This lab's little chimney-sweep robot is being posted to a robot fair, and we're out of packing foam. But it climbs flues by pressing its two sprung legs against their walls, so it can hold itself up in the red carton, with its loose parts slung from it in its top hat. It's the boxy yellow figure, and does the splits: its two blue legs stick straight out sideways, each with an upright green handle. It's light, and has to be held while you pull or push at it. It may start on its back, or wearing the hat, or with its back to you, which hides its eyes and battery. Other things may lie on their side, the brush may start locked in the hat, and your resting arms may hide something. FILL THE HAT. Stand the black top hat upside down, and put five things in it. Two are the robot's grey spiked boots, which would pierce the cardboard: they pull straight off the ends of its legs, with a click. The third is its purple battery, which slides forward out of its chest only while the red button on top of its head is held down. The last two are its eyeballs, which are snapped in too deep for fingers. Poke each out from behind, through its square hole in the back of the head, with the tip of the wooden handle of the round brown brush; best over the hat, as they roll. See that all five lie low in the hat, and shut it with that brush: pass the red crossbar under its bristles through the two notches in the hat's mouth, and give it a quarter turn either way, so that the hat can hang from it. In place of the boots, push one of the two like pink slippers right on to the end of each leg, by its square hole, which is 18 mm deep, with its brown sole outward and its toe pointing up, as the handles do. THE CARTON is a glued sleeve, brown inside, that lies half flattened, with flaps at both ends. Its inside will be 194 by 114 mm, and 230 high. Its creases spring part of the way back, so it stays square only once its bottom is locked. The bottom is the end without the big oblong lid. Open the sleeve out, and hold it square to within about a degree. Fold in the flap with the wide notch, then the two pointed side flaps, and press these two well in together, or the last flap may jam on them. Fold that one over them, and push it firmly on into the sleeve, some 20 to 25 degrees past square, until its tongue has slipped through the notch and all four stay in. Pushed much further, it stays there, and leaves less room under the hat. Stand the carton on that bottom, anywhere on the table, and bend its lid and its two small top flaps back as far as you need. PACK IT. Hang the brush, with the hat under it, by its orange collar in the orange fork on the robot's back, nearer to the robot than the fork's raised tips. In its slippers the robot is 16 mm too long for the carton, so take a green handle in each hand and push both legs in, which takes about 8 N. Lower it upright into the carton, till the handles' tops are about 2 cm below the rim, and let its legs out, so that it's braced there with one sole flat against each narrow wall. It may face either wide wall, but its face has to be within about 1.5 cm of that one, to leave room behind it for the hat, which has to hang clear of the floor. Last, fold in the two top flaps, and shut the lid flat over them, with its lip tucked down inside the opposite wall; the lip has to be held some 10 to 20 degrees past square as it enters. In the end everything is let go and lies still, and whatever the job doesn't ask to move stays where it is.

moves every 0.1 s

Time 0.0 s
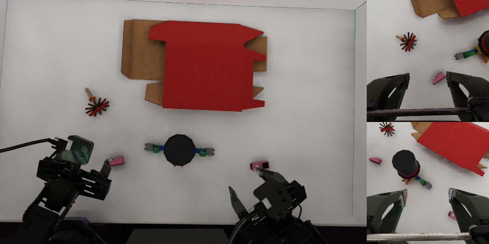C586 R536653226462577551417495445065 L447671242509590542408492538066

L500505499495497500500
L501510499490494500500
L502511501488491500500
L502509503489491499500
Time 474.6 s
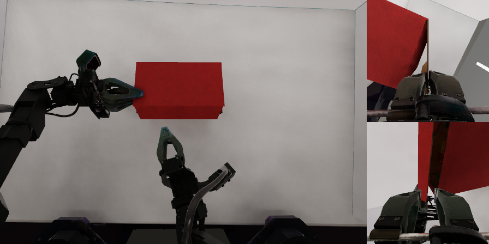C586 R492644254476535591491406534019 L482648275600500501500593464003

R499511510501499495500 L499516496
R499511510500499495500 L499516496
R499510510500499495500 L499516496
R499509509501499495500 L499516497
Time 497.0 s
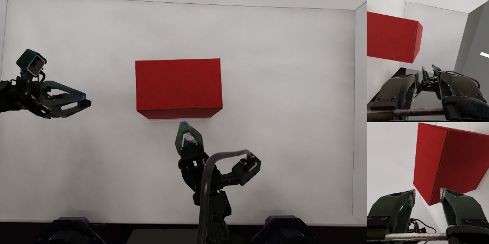C586 R503640255477554581481416551038 L453645273600500501500598482033

R504496491
R503496492
R503495492
R503496493
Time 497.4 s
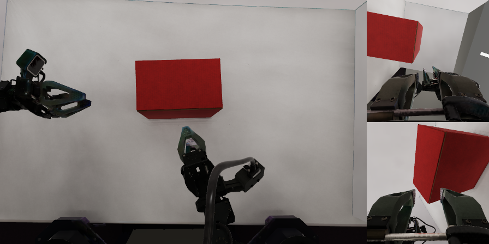C586 R504639252477554581481416551038 L453645273600500501500598482033

R502497496
R501498498
hold
hold
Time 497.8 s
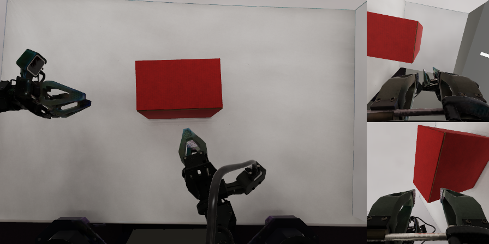C586 R504639251477554581481416551038 L453645273600500501500598482033

hold
hold
hold
hold
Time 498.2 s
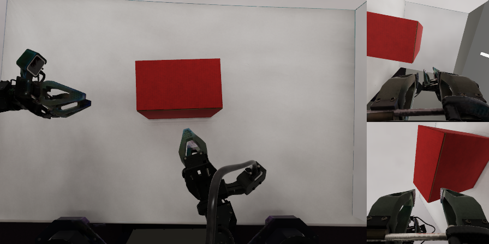C586 R504639251477554581481416551038 L453645273600500501500598482033

hold
hold
hold
hold
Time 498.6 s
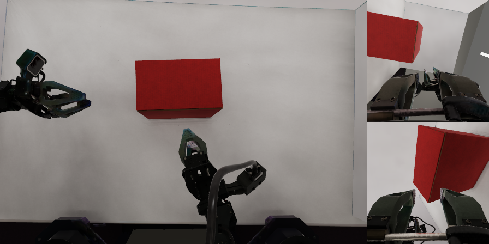C586 R504639251477554581481416551038 L453645273600500501500598482033

hold
hold
hold
hold
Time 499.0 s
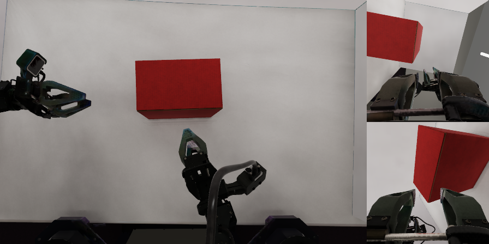C586 R504639251477554581481416551038 L453645273600500502500598482033

hold
hold
hold
hold
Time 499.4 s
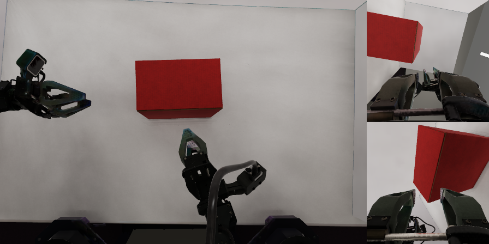C586 R504639251477554581481416551038 L453645273600500502500598482033

done
